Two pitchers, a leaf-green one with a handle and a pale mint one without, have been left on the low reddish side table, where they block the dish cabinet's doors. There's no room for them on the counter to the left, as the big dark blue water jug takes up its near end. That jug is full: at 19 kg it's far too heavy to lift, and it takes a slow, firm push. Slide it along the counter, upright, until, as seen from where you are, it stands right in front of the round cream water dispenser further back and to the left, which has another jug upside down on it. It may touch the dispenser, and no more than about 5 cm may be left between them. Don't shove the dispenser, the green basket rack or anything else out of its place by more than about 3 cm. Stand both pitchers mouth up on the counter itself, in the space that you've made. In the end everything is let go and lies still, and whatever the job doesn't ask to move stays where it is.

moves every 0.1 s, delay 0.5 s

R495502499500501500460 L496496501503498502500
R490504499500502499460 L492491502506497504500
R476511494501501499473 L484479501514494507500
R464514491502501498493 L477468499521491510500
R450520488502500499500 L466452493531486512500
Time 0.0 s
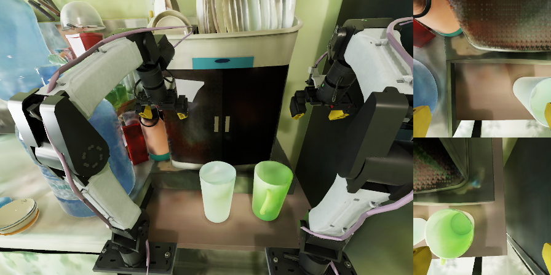C531 R579563378502589545600501493095 L465563386502589545600501494094

R443523490501499500500 L458441490537482513500
R437528493496498501500 L448436490540478513500
R434530497491498502500 L442434491541475513500
R431530499487499500500 L436438490538472514500
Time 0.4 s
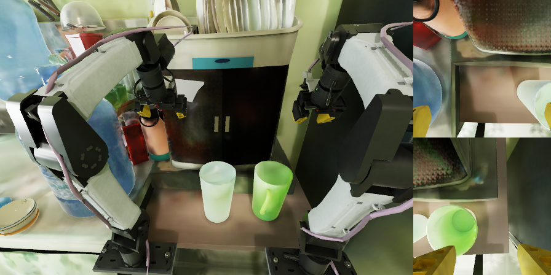C531 R573567376502591542600500495051 L463561386497587549600506496094

R428533500484498499500 L432440489536470515500
R426532498484498497500 L429446488533467515500
R426527496485497498500 L430451486531466513500
R427525494486497498500 L434460488529468510500
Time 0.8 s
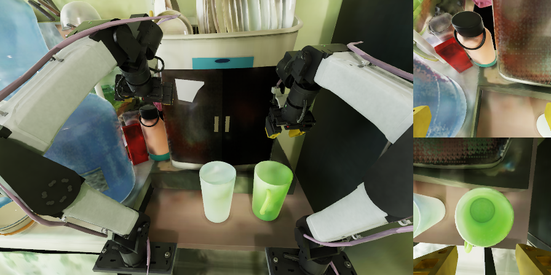C531 R552576371497592538600499508049 L453545381481564574598515512094

R428527492486496499500 L437467492528471508500
R438527491486497499500 L445479498524477506500
R447526490487497499500 L453484501522483505500
R464518491491499499500 L468486503518491505500
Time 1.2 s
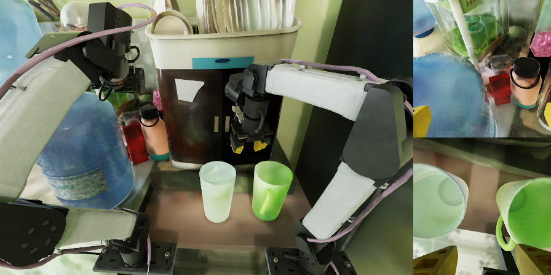C531 R526588370498598519598498519049 L432531375451532581587517546094

R474511492494500499500 L478488502514495504500
R487504493496501500500 L490487502510499504500
R493500495 L497487501507501503500
R498499496 L500489501505502503500
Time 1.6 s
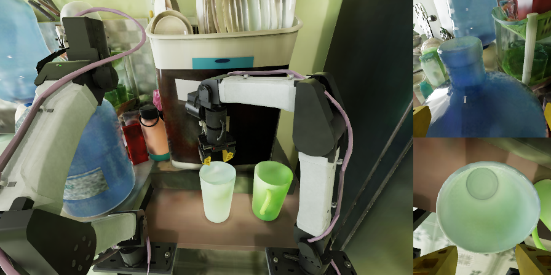C531 R503599369500600505596499527049 L411527371423513563564509576094

R499499497 L500492500503501502500
R499499497 L500494500503501502500
R499499497 L500494499502501502500
R499500497 L500496499
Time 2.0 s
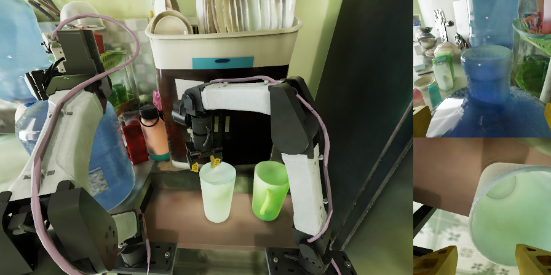C531 R495603368500600500596500529049 L403527372418505557557502582094

R500501497 L500497499
R500501498
hold
hold
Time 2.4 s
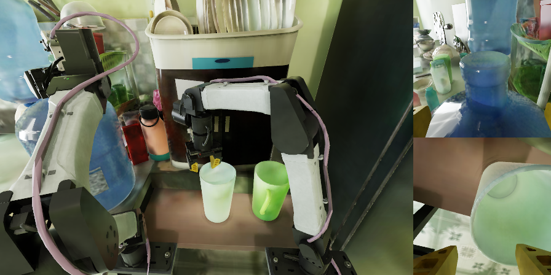C531 R495603367500600500596500528049 L403526372419503558558501581094

hold
hold
hold
R496507501
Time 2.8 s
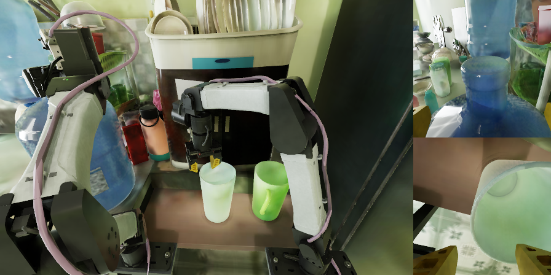C531 R495603367500600498596500528049 L403524372419501559559500581094

R492515503502500502500
R491530503
R492545502
R495552502
R496553503
R496545504502500502500
R496538504502500502500
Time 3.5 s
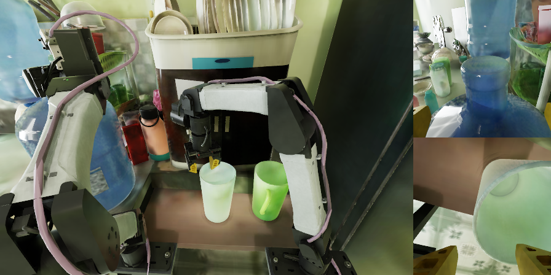C531 R494604367500600498596500528049 L403525372419501559559501581094

R496529504
R497524503
R499518501
R502516499500500499500
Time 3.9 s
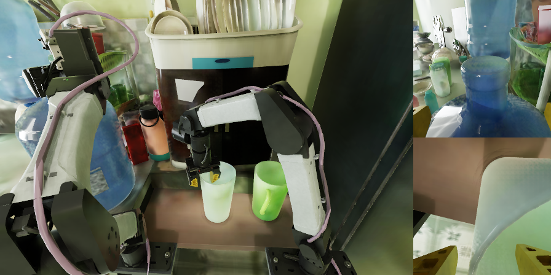C531 R494619365502600497596499528049 L403525372419501559559501581094

R505514496
R506513495498500497500
R507511494497500497500
R506509495
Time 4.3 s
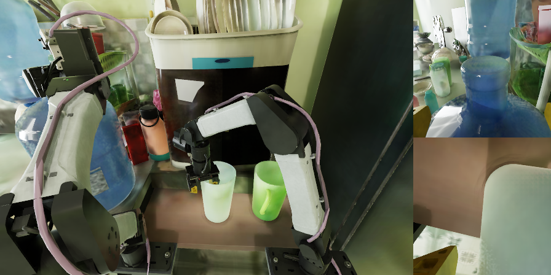C531 R493627367500600499596500528049 L403525372419501559559501581094

R507509496
R507509496
R507509496
R507509497
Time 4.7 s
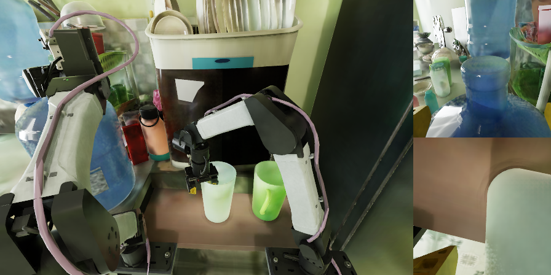C531 R492628367499600500596501528049 L403525372419501559559501581094

R507508497
R507508497
R507508497
R507508497
R507508497
R507508497499500498460
R507508497499500498460
R507508497499500497471
R507509497499500497490
R505509497498500498492
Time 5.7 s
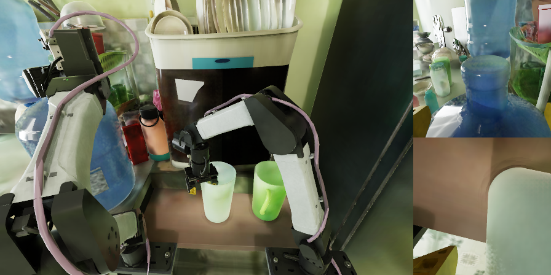C531 R492629367499600499596502528049 L403525372419501559559501581094

R505509498499500498492
R505509497498500498492
R505509497
R505509497
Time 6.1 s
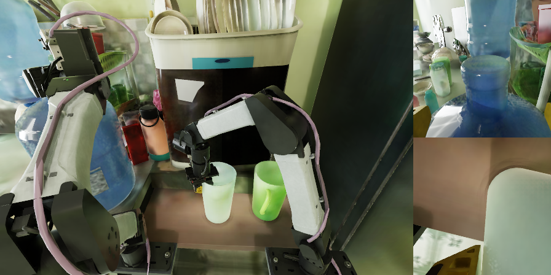C531 R493628367499600499596501528009 L403525372419501559559501581094

R505509497
R505509497
R505509497
R505509497
R505509497
R505509497
R505509497
R505509497
R505509497
R505509497
R505509497
R506505497498500497492
R507501496498500497492
R503490496499502499492 L499499503
R499480496501503501492 L497499505501501500500
R489465489505507508492 L491499510
R479451484509510515492 L487497514
R465436476514514529492 L482496520502502501500
R457428471517518539492 L479493524504503501500
R455430471515520547492 L476489524505503502500
R452434475512520552492 L476485523506503502500
R453438488509519555492 L480482520507504503500
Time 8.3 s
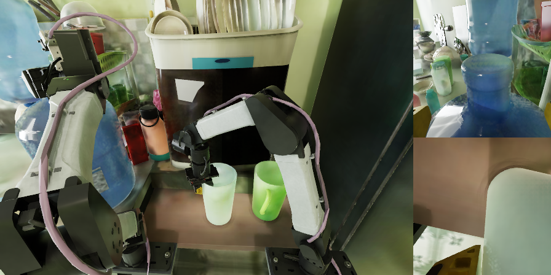C531 R492627364500600499597501525009 L401526373418502557557502582094

R454436497508518558492 L484478516508504504500
R454429508509517561492 L489475511508503504500
R454420513510516563492 L491476511508502504500
R455407516511515565492 L494478509507502504500
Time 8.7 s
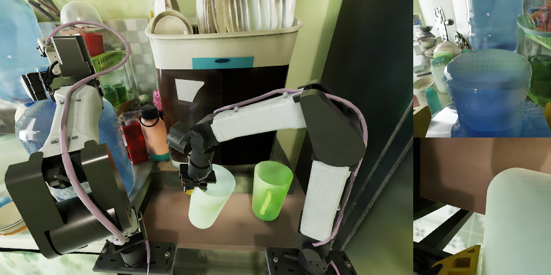C531 R485613351472595512595526514009 L392531380417507556556504583094

R458395517512515567492 L495480506506502503500
R462390515511514565492 L496483505505501503500
R467387513510513563492 L496485505504501502500
R470397511509511555492 L497488505504501502500
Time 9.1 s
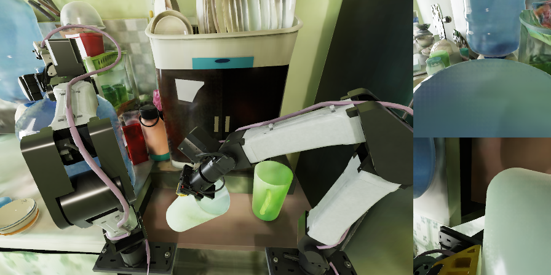C531 R478608345440577523579561500009 L385532385418508557557504582094

R473412510508510547492 L496489505503501502500
R477433509507508536492 L497490505503501502500
R480445509506507528492 L497490505503501502500
R485448509506506523492 L497490505503501502500
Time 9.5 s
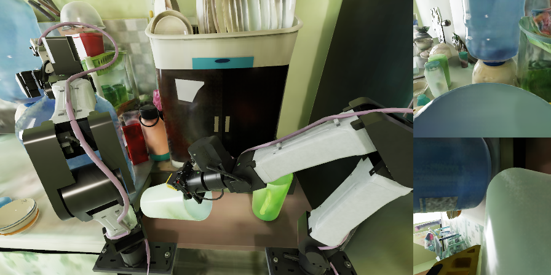C531 R469598346418545535546589495009 L383530386418506557557503582094

R488446508506505522492 L497490505503501502500
R490439507507504522492 L497490505503501502500
R492436506507503522492 L497490505503501502500
R493436505507503521492 L497490505503501502500
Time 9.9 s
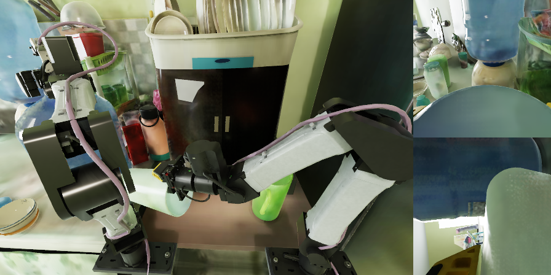C531 R460590347411521541521598495009 L383530387418506557558502582094

R494438505507502521492 L497490505503501502500
R495440505507502520492 L497490505503501502500
R495441505507502520492 L497489504504501502500
R496445504506502519492 L497489504504501502500
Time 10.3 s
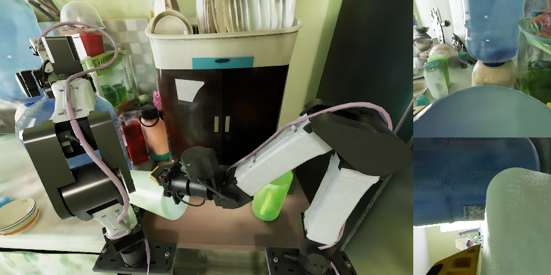C531 R458593348412521543520598494009 L383530387418506557558502582094

R499455503505502515492 L497490504503501502500
R501467501504501511492 L497490505503501502500
R502478499503500508492 L497490505503501502500
R501487499502500505492 L497490505503501502500
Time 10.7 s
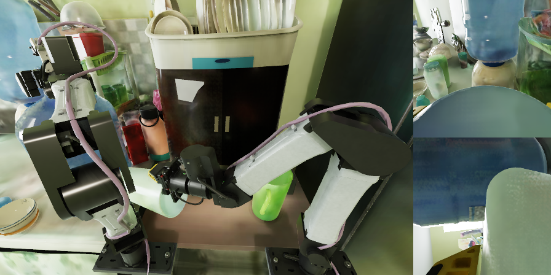C531 R457590349412517544517598495009 L383530387418506557558502582094

R500495499 L497490504503501502500
L497490504503501502500
R500502499 L497490504503501502500
R500503499 L497490505503501502500
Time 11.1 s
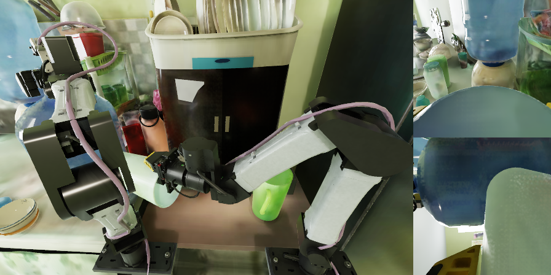C531 R456580350412505547505600498009 L383530387418506558558502582094

R500503499 L497490505503500502500
R500503499 L497490504503500502500
R500502500 L497490504503501502500
R500503500 L497489504504500502500
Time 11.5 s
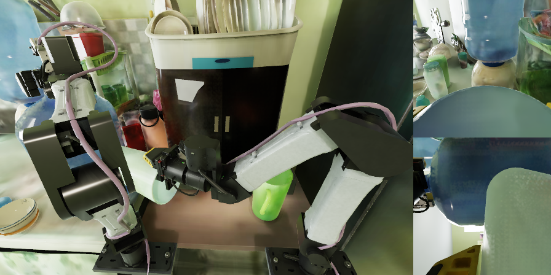C531 R456577350412501547501600500009 L383530387418506558558502582094

R500502500 L497490504503500502500
R500502500 L497490504503500502500
R500502500 L497490504503500502500
R496502503 L497490504503501502500
R493502505 L498490504503500502500
R489502507 L499490503503500502500
R486504509 L499491503503500502500
R486508510 L495493506503500501500
R487510512 L492496509
R489509514499501498492 L490498511502500501500
R490508514 L489497510
R489508515 L488498511502500501500
R488508516 L486500513
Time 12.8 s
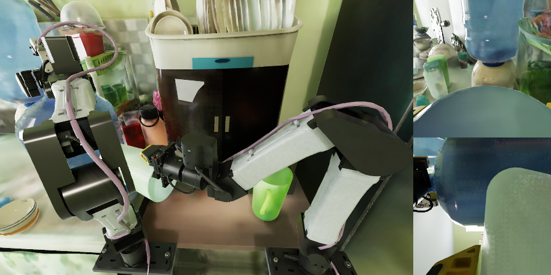C531 R453575350411499547499600500009 L383530387418506558558502582094

R487508517499502498492 L485501514501499501500
R486508518 L484502515
R486508519499502498492 L483503516
R485508520499502498492 L482504516
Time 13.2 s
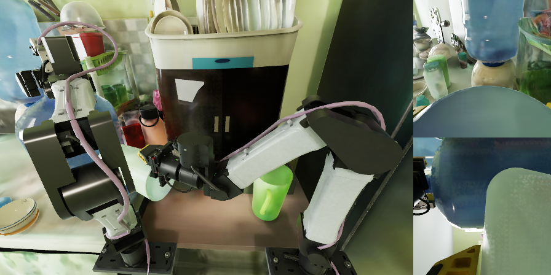C531 R452575351412500547500600500009 L383530387419506558558502581094

R485508520499502498492 L482505517
R485508521499503498492 L483505517
R485509521499503498492 L483506517
R484509521499503498492 L482506518
R484509521499502498492 L482507518
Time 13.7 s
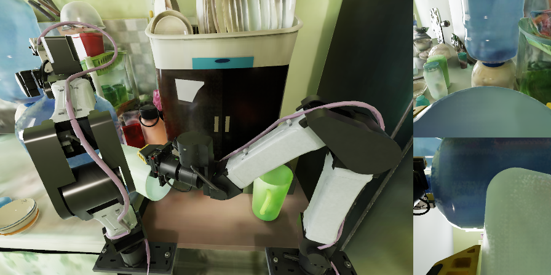C531 R452575352411500546500600500009 L383530387418505558558502582094

R483509522499502498492 L482507518
R482510522499503498492 L482508519
R482510523499503498492 L481509519
R481510524499503498492 L481509520
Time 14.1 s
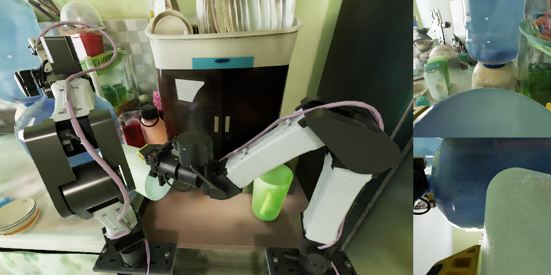C531 R451575352411499546500600501009 L382529387418505557557502582094

R479510524499502498492 L480510520
R478511525498503498492 L480511521
R477512526498503497492 L480512522
R476513527498503497492 L480513523
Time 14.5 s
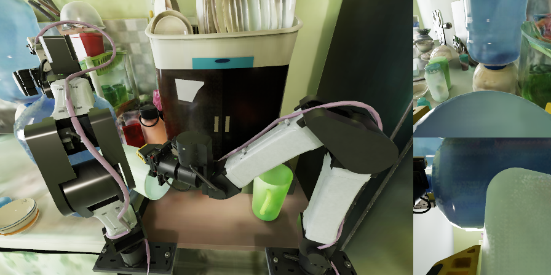C531 R451575352411499546499600501009 L381529387418504557557502582094

R475514528498503497492 L481514524498502498500
R474515529498503497492 L480515525497503498500
R473515531498504497492 L479515526497503498500
R473516533498505497492 L479515528497504498500
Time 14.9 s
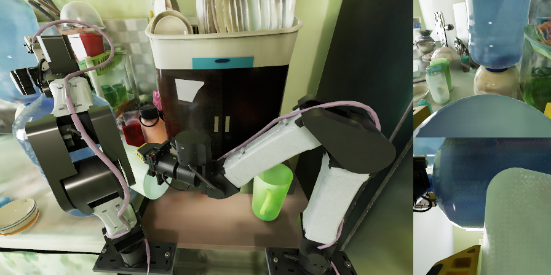C531 R450574352411498546499600501009 L379528387417503556556501583094

R474517535498506497492 L479516529497504498500
R474518537498507497492 L479517530498504498500
R475519539498508497492 L480517531498505498500
R475519541498509497492 L480517532498506498500
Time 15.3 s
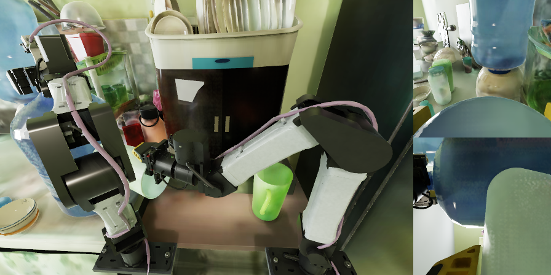C531 R448573351410498544499600501009 L377527387416502554554501584095

R475520543498509497492 L479518533498506498500
R474521544499510497492 L478519534498506498500
R473522545499510498492 L478519534498506499500
R472523546499510498492 L476519534498506499500
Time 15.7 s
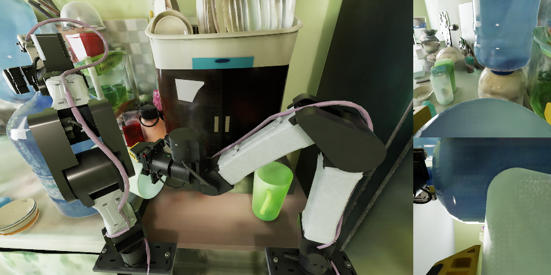C531 R446573351409499540499600501009 L375527387415503553553501585095

R470523547499510498492 L475520534498506499500
R469524548499510498492 L474520535498505499500
R468525549499510497492 L473520535498505499500
R467525550499510498492 L472520535498505499500
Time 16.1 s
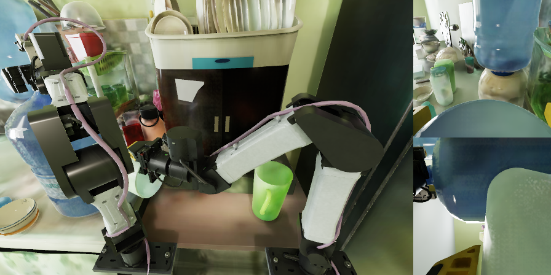C531 R444572351408499540499600501009 L374526388415503553553500585095

R467526551499510498492 L472521535498505499500
R466527551499510498492 L472521535498505499500
R469523551500510499492 L472521534498505499500
R469528551499510498492 L473521533499505499500
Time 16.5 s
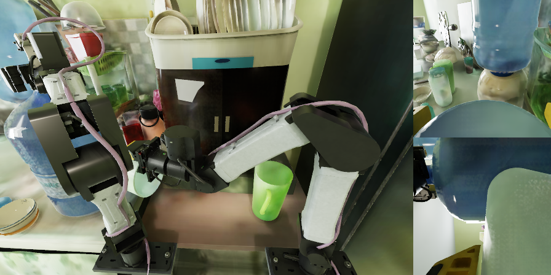C531 R443572351408499540499600500009 L372526389415503553553500585095

R471528552499510498492 L473521534499505499500
R471528552499510497492 L474522534499505499500
R471528553500510497492 L474522534498505499500
R474526553500511498492 L474523534498505499500
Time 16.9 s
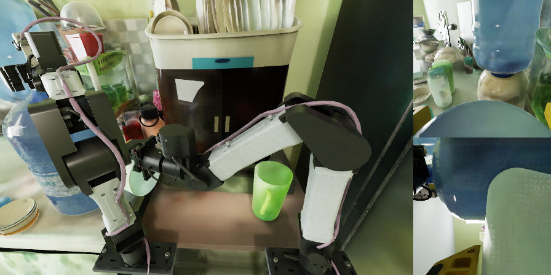C531 R440571352408499540499600500009 L369526391415504553553501585095

R474529554500511497492 L475523533498506499500
R476529554500511497492 L475524533498506499500
R476529554500511497492 L475524532498506498500
R476529554500511497492 L475525532498505498500
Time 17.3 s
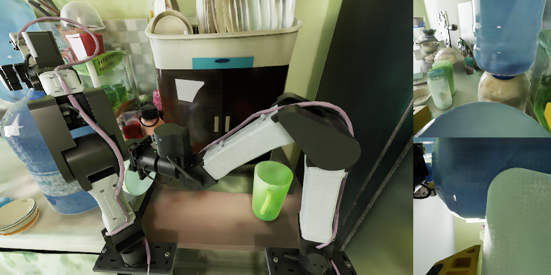C531 R437571353408499539499600500009 L367526392415503553553500585095

R475530555500511497492 L474525532498505498500
R475530555500511497492 L473525532498505498500
R474531556500510497492 L472526532498505498500
R473531556500510497492 L471526533498505498500
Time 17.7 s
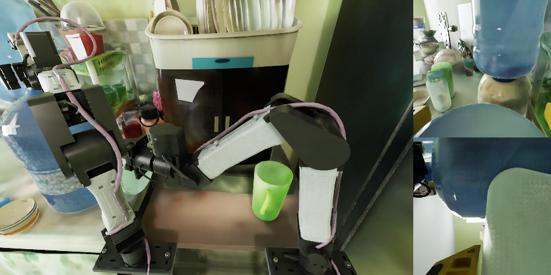C531 R434572353408499539499600500009 L365526393415502553553500585095

R471532557500510497492 L470527533498505498500
R472533556500511497492 L472527530498505498500
R471535557500511497492 L473528529497504498500
R472536556499511496492 L474529526497503498500
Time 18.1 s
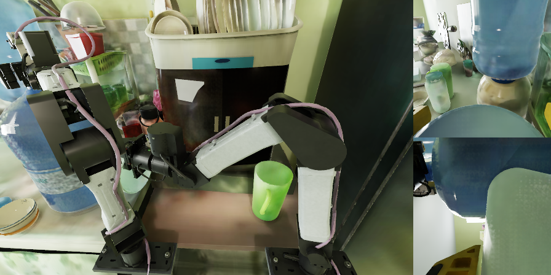C531 R433571354408499539499600500009 L363525395416502554554500584095

R472536556499511496492 L475529524497503498500
R473537556499511496492 L476530524497503498500
R473537556499511496492 L476530523497502498500
R473537556499511496492 L476530523497502498500
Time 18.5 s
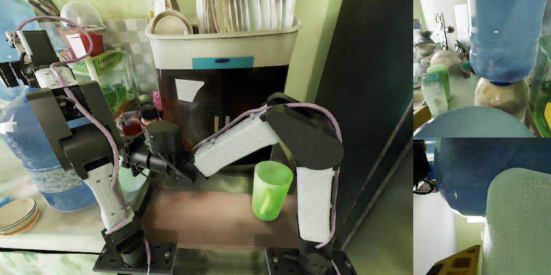C531 R432570355408498539498600500009 L361525397417502555555500583095

R473537556500511496492 L476530523497502498500
R473537556499511496492 L476530523497502498500
R473537556499511496492 L476530523497502498500
R473538556499511496492 L476530523497502498500
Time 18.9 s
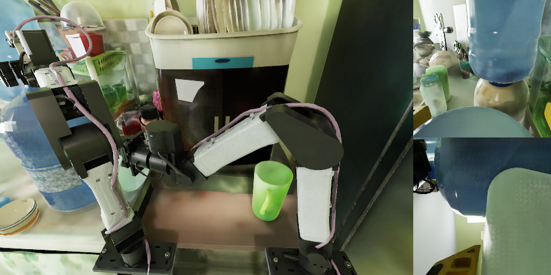C531 R432570355408498539498600500009 L361524397417502555556500583095

R473538556499511496492 L476530523497502498500
R473538556499511496492 L476530523497502498500
R473537556499511496492 L476530523497502498500
R473537556499511496492 L476530523497502498500
R500500500500500500492 L500500500500500500500
hold
R500502502 L499502501
R500501504 L492505508
R499498507501501503492 L488499510503500504500
R499497508501501504492 L486499512504500504500
R499497508501501504492 L486499512504500505500
R503496505501501504492 L486499512504500505500
R503496505501500504492 L486499512504500504500
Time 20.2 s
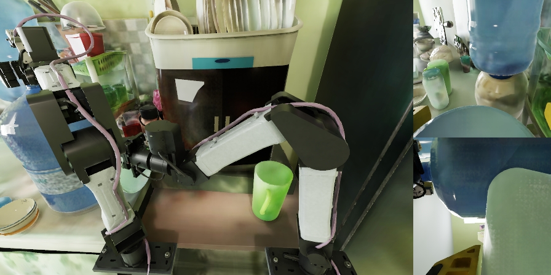C531 R433571353408502539501600499009 L365525394417507555556501583095

R502495506501500504492 L486499513504500504500
R501495506501500505492 L485499514505500505500
R500494507501501505492 L485499515505500505500
R500494507501501505492 L485499515505500505500
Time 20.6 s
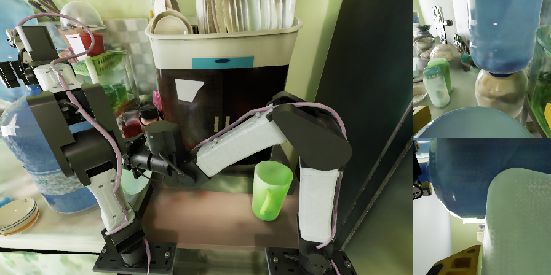C531 R434571353408502539502600499009 L366525393417508555556501583095

R500493507501501505492 L485499514505500505500
R499493507501501505492 L485499514505500505500
R501494508501501505492 L487499515505501505500
R503495509502502506492 L489499515505502505500
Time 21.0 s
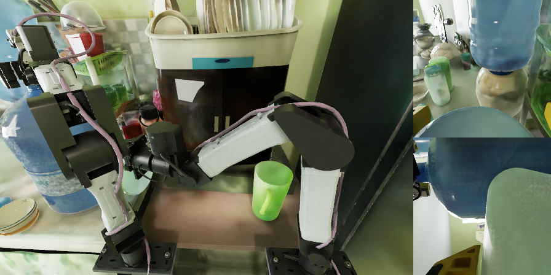C531 R434572353408503539503600499009 L367526392417508555556501583095

R504505512502504506492 L493498518506509505500
R504513515502507506492 L496497521507516506500
R503517516502507505492 L495498521508523507500
R502520518502508504492 L491498520509527508500
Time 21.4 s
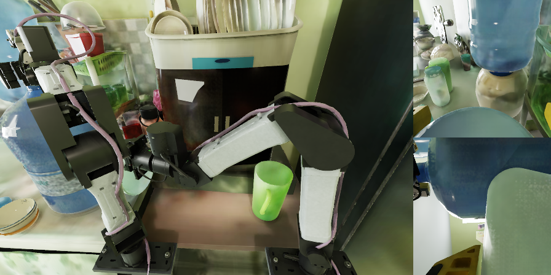C531 R434572352408503539503600499009 L367525392417507555556501583095

R501517518501508503492 L486499516508522507500
R501515519501507502492 L484503515506516506500
R501514519500507500492 L487505517504510504500
R500513519500506500492 L487506518504505503500
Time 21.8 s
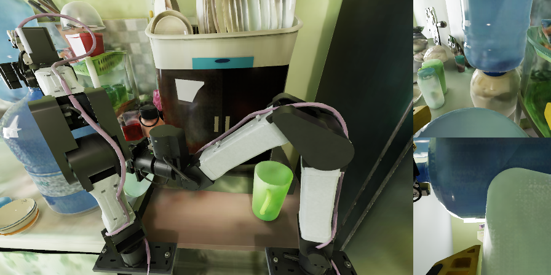C531 R435573352408501539501600500009 L369526393422506562562500578095

R500512520500507500492 L484506517504502503500
R500512520500506500492 L483506517504500503500
R500512520500506500492 L483506516504499503500
R500512520500506500492 L482506516503498503500
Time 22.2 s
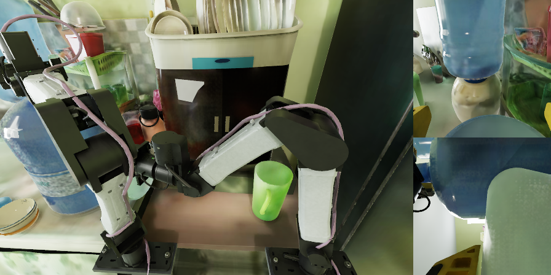C531 R436575352408498540498600501009 L369524392436500577577499564094

R500512520500506500492 L482506515503498502500
R500512520500506500492 L481506514503498502500
R500512520500506500492 L481506514503498502500
R500512520500506500492 L481506515503498502500
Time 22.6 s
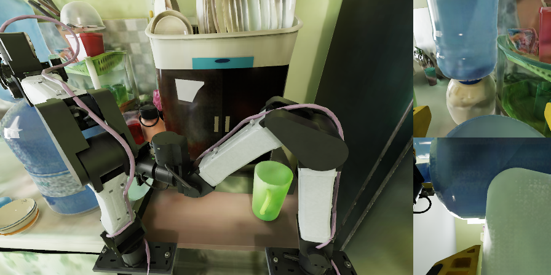C531 R436575352408498540498600501009 L370524393439499579579499561094

R500512520500506500492 L482506515503498502500
R500512520500506500492 L481506515503498502500
R500512520500506500492 L481506514503498502500
R500500500500500500492 L500500500500500500500
hold
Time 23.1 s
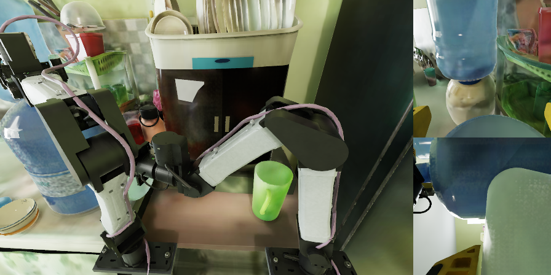C531 R436575352408498540498600501009 L370524393440499580580499560094

L502498505
R499500504 L497502510
R499500504 L496502509
R501500504 L497503506
R502500503 L498503505
R507502504 L500504501
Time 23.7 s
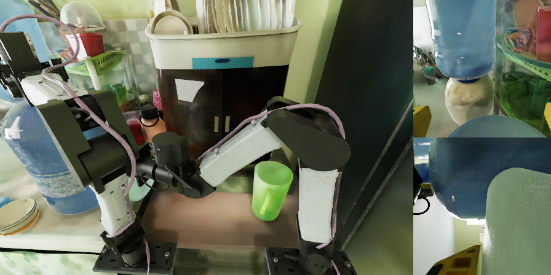C531 R436575351409498541498600501009 L371524392440500580580498560094

R511504505500500500492 L501504497500497500500
R512512508499501498492 L501508496499495500500
R513518511499502497492 L502511496499493499500
R511522513498503496492 L504511498498493500500
R510526514498503495492 L505509500499493501500
R508523513498502496492 L505508500499494501500
R507523511498502496492 L505506501499496501500
